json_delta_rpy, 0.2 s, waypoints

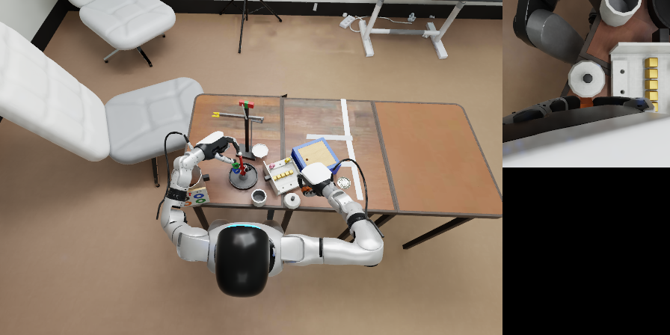R 276 -207 101, -8 32 -94, 91 40 6, 13, tips -19 122 166, -20 145 170, -20 111 95, -39 113 88, -57 125 83. L 378 55 165, -20 -78 -59, 96 -28 5, 27, tips 5 115 170, 5 155 172, 13 112 98, 34 115 95, 53 125 92. Camera -173 -20 1067, 49 1 -87, 4 -100 0

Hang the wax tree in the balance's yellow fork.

{"right": {"position": {"x": 10.7, "y": 5.3, "z": 18.7}, "rotation": {"roll": 10.1, "pitch": 3.2, "yaw": -1.6}, "grip": 0.09, "thumb": {"thumb_x": 0.0, "thumb_y": -0.1, "thumb_z": 0.1}, "index": {"index_x": 0.0, "index_y": 0.1, "index_z": 0.0}, "little": {"little_x": 0.0, "little_y": 0.0, "little_z": -0.1}}, "left": {"position": {"x": -0.1, "y": 0.2, "z": -0.2}, "rotation": {"roll": 0.0, "pitch": 0.1, "yaw": 0.1}, "grip": 0.29, "thumb": {"thumb_x": 0.0, "thumb_y": 0.4, "thumb_z": -0.2}, "index": {"index_x": 0.0, "index_y": -0.2, "index_z": -0.1}}}
